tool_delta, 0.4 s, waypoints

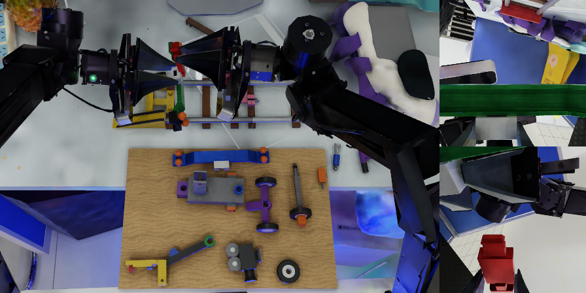R -49 616 397, -100 -2 7, -6 -34 -94, 20. L -73 684 404, 97 23 4, -9 22 97, 28. Camera 855, 1 93 37, 100 -1 0

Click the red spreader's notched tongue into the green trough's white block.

R505486513489500491480 L500500500500500500472
